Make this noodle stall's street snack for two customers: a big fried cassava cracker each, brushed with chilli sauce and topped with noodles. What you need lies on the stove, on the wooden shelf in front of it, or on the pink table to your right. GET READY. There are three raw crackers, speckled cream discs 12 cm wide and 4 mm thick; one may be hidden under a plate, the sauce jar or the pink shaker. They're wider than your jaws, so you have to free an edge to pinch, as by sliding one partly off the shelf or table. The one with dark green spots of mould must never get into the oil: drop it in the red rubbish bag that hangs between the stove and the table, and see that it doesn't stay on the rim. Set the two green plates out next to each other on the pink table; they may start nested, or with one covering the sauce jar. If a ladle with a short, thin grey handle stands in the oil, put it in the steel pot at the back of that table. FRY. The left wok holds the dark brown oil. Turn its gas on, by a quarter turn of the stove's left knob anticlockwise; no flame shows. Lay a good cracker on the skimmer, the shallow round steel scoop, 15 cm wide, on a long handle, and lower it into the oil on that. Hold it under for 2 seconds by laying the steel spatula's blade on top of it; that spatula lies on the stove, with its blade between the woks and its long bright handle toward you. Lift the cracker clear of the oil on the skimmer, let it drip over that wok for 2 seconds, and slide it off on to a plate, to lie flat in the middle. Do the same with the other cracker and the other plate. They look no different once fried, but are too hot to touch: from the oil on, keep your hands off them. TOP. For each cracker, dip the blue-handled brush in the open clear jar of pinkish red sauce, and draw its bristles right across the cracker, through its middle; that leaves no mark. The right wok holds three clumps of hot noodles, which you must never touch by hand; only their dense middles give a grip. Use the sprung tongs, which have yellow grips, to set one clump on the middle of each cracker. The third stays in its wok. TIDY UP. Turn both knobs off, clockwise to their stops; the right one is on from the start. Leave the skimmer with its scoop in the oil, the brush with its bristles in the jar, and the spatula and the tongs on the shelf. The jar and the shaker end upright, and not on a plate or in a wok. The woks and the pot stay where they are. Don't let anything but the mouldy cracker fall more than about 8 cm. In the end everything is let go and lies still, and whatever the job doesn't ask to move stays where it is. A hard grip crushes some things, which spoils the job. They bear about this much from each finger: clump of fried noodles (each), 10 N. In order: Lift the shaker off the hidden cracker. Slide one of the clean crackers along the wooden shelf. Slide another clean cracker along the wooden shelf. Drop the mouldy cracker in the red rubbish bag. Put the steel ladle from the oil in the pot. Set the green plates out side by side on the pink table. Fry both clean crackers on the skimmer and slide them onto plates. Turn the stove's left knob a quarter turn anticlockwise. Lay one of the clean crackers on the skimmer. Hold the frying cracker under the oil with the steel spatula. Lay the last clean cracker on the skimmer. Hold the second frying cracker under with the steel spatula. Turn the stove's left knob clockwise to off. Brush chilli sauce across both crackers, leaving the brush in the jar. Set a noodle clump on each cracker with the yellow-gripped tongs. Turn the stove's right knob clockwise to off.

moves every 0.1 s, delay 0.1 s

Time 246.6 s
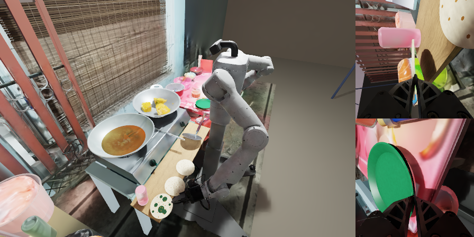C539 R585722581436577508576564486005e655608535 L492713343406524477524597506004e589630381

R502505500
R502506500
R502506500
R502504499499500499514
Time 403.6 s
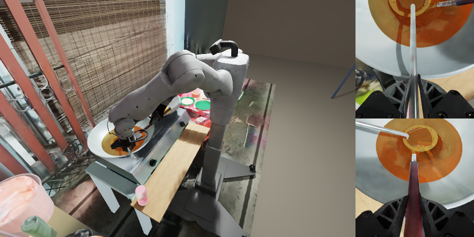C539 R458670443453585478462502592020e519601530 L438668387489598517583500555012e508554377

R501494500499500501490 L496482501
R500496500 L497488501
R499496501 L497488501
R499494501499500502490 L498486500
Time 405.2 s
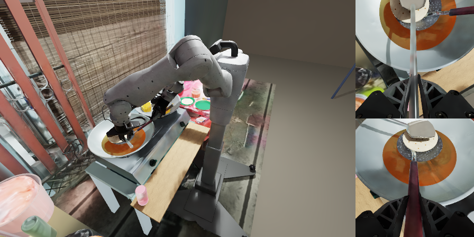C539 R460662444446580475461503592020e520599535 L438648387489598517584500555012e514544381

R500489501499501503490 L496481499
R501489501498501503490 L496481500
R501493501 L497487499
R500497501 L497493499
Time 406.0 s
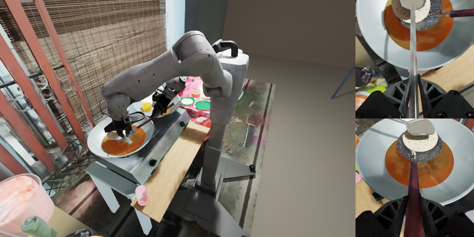C539 R460658444443578473461503592020e521598537 L438642387488598517583500555012e516542382

L498498501
hold
hold
hold
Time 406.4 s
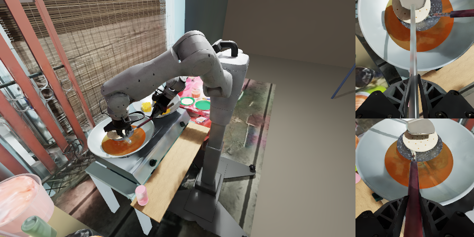C539 R460658444443578473462503592020e521598537 L437641387488598517583501555012e516541382

hold
L501499498e501500499
L503497492501501501490e506501495
L507496483502502502490e513501489
L512495477504503504490e519503484
L517495473505504504490e525505480
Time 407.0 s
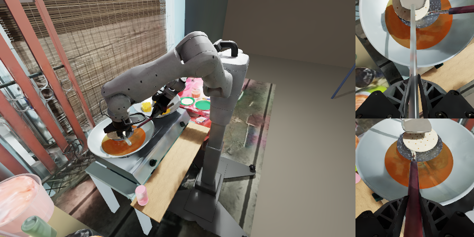C539 R460658444443578473462503592020e521598537 L439640383486597519585501553012e519542379

L524499472506505504490e528508477
L529504474507507504490e530513475
L535509479509509503490e531517474
L538515486510511502490e530522474
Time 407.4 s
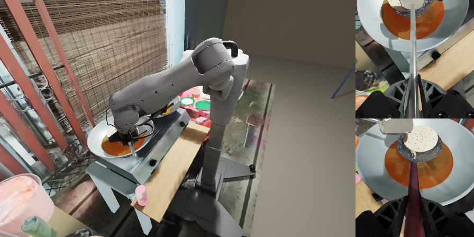C539 R460658444443578473462503592020e521598537 L450640372484594528589502545012e530546371

L540522492510512501490e529527475
L541526500511514501490e526530476
L540528508512516501490e522532479
L538530513511516501490e518532482
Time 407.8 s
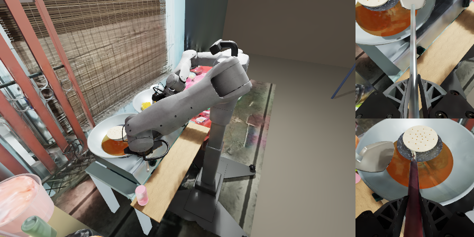C539 R460658444443578473462503592020e521598537 L467649368490590543596498526012e541556362

L535529517511517501490e514531485
L531526519510517500490e509529488
L525523519508515500490e506526491
L520519517506513501490e504522493
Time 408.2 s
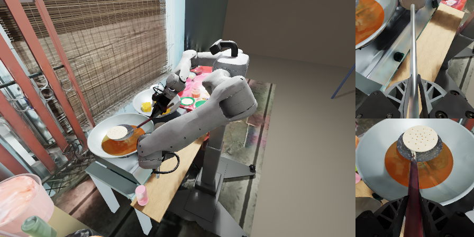C539 R460658444443578473462503592020e521598537 L481660373501583556600497503012e546567356

L515514514505511501490e503516495
L509508510504507501490e501510497
L503503505502502500490e500504499
L501501502
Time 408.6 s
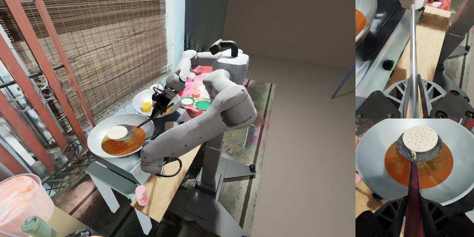C539 R460658444443578473462503592020e521598537 L486665378507580560600498490012e547573354

L501501501
L501501501
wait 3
L501502500e500501500
L501505498e502505499
L501510494501499501490e504510498
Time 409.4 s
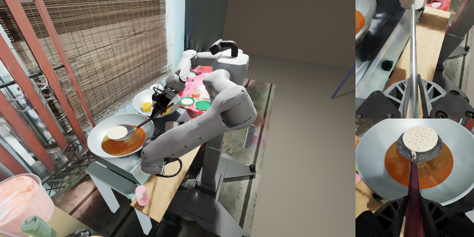C539 R460658444443578473462503592020e521598537 L487666378508579560599497490012e547574354

L502514491501497502490e506514497
L503519490501496502490e507518497
L503524490502497502490e507523497
L503529492503497502490e505528497
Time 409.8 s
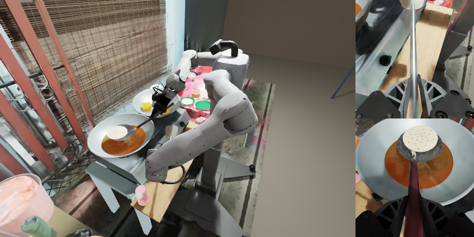C539 R460658444443578473462503592020e521598537 L489673374505579561600499493012e549580353

L503532497503498502490e503530498
L503535501503499501490e501532499
L502537504503500501490e498533500
L501537508503501501490e495533502
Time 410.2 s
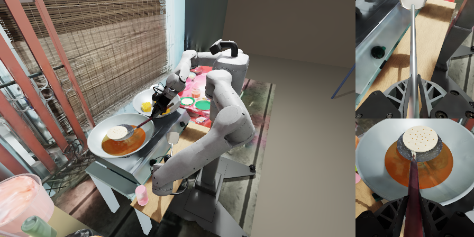C539 R460658444443578473462503592020e521598537 L492687372503577564600500495012e550591353

L500537512503502501490e492533504
L499536515503504501490e489532505
L498533516503505501490e487529506
L496530516502505501490e485526507
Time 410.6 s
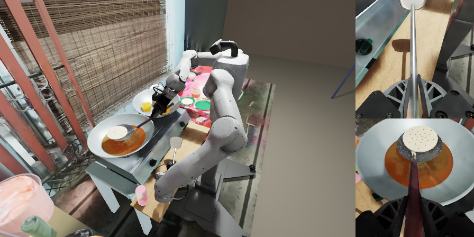C539 R460658444443578473462503592020e521598537 L494702376507575566600499491012e547604354

L495526515501506500490e485523507
L494522514500506500490e485520507
L493518512500506501490e486515507
L493514509500505502490e488511506
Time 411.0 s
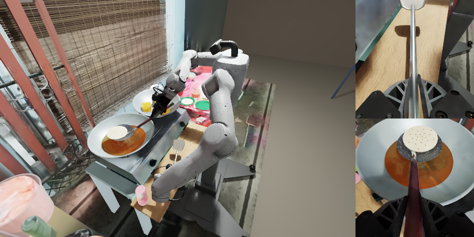C539 R460658444443578473462503592020e521598537 L494713382513574566598499482012e542612356

L494509506500503501490e491508504
L496505504e495505503
L498502501e498502501
hold
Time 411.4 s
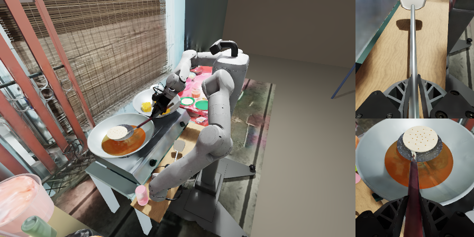C539 R460658444443578473462503592020e521598537 L492716384515574566598500479012e539615358

hold
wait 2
L500506500
L500512500
L500515501500501500490
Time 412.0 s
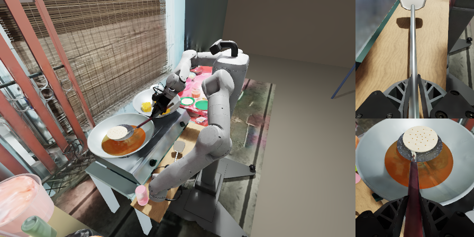C539 R460658444443578473462503592020e521598537 L492718383515574565598500478012e538617358

L499512502
L498510502
L499510501
L499507501
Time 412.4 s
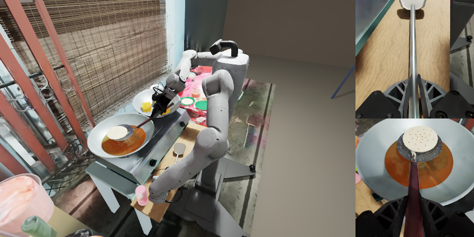C539 R460658444443578473462503592020e521598537 L492723383515574565597500477012e537621361

L499505502
L500505501
L500504501500500500517
L500501500500500500517
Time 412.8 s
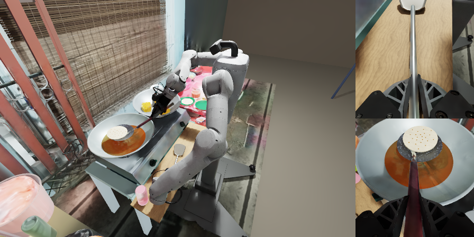C539 R460658444443578473462503592020e521598537 L492725384515574565597500477013e536623362

L500500500500500500514
hold
hold
hold
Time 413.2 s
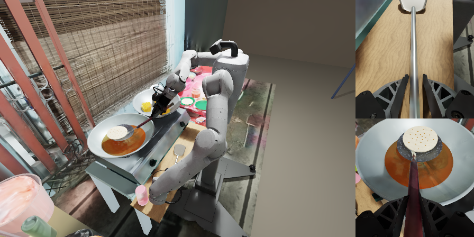C539 R460658444443578473462503592020e521598537 L492725384515574565597500477028e536623362

hold
L501495500
L501489500
L500486500
L500486499
L501485499
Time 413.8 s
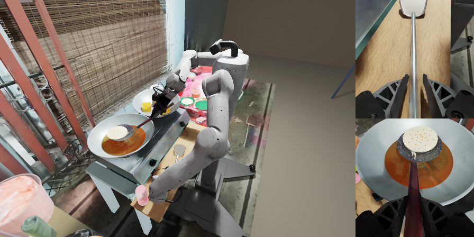C539 R460658444443578473462503592020e521598537 L492721384515574565597500478028e537620360

L500486500
L501492500
L501498500
hold
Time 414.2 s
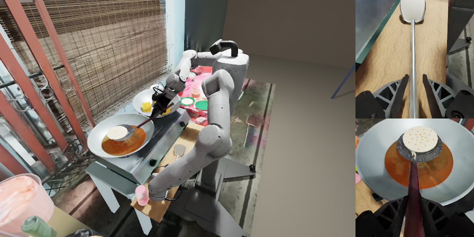C539 R460658444443578473462503592020e521598537 L492717384515574565597500477028e538615358

hold
hold
R499500501e500499501
R496498504500499501490e501498505
R491496510500498503490e504496511
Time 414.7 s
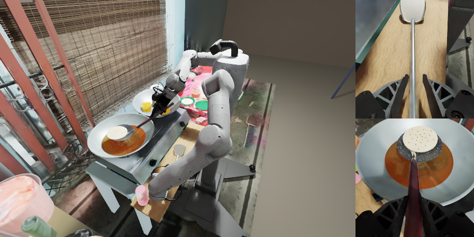C539 R460657444443577473461504592020e521598538 L492717384515574565597500477028e538615358

R488494516499497504490e506494517
R486493522499496504490e509492522
R485491528499495504490e512491526
R485489532499494505490e515489530
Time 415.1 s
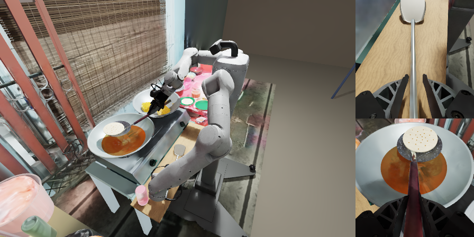C539 R454654451440574468456503590020e524595545 L492717384515574565597500477028e538615358

R487487537500494505490e518488532
R491486542500493504490e522487533
R494486545501492504490e526486534
R499487550502493503490e530485534
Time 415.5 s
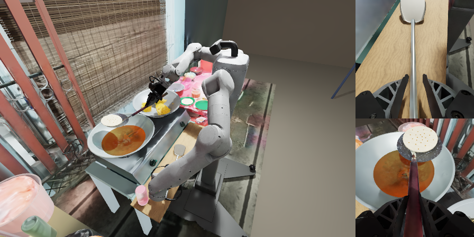C539 R449649466439569461447501585020e532591558 L492717384515574565597500477028e538615358

R505487551502493502490e533485533
R511488554503493501490e537486532
R517489556503493499490e540488529
R523491556503494497490e543489527
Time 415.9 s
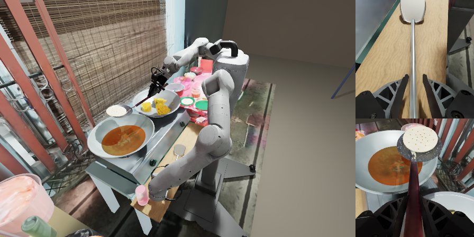C539 R452644487442569456437497578020e546585571 L492717384515574565597500477028e538615358

R527492555503495497490e544491523
R532493552503495496490e545493520
R536495551502496494490e546495517
R538495547501498494490e545496513
